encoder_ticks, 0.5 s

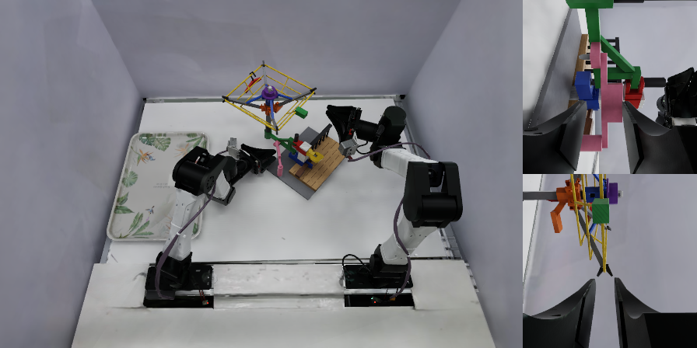R joints -2 100 56 46 -72 -90, 451 -167 262, 34 94 0, -1 1 100, 20. L joints -24 136 49 87 21 -89, 423 14 69, 71 -70 0, 0 0 100, 38. Camera -173 54 959, 50 0 -87, -1 -100 0
2025,3187,2681,2570,1227,1024,20,1773,3595,2611,3035,2283,1032,38

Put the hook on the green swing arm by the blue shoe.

2025,3187,2681,2570,1227,1024,21,1864,3541,2599,3010,2633,1018,39
